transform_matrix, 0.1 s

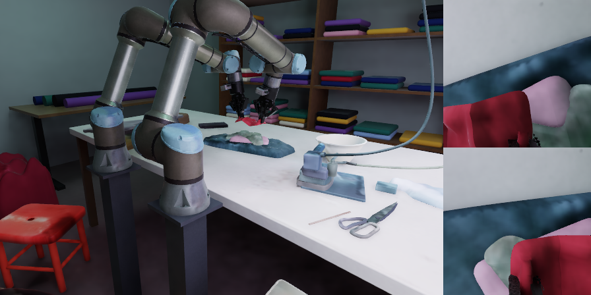R 629 -39 155, -2 26 -97, -6 96 26, 10. L 623 84 158, -4 -26 -96, 13 96 -26, 9. Camera -490 -863 432, 69 67 -29, 70 -72 0
right matrix: -0.998 -0.063 -0.020 0.629 -0.066 0.963 0.261 -0.039 0.003 0.262 -0.965 0.155; gripper: 0.010
left matrix: -0.991 0.125 -0.038 0.623 0.131 0.957 -0.260 0.084 0.004 -0.263 -0.965 0.158; gripper: 0.009

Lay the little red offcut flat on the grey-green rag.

right matrix: -0.998 -0.062 -0.024 0.656 -0.066 0.963 0.263 -0.005 0.006 0.264 -0.965 0.132; gripper: 0.000
left matrix: -0.991 0.127 -0.041 0.649 0.133 0.956 -0.260 0.117 0.007 -0.263 -0.965 0.136; gripper: 0.000
